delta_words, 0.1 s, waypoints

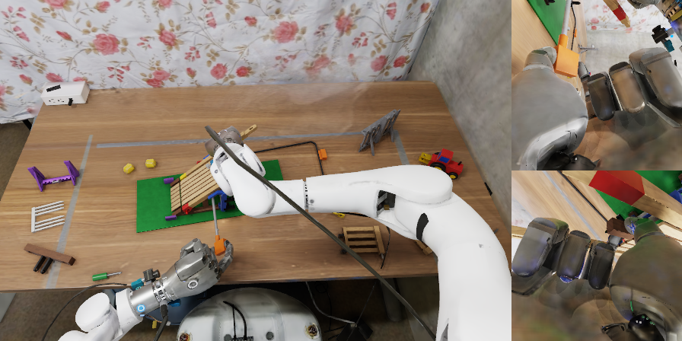R -82 764 534, 19 97 12, 14 10 -99, 8, tips -38 -156 235, -38 -173 237, -19 -147 138, 2 -149 134, 22 -157 126. L -90 797 319, 20 37 91, 74 -67 11, 30, tips -72 149 226, -73 190 227, -35 155 127, -17 158 124, 2 165 116. Camera 896, 0 83 56, 100 0 0

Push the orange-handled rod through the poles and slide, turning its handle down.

R left 1 up 1 tipaway 0 close 8t500501500i500500500r500500500l500500500 L left 2 away 13 tipaway 0 close 30
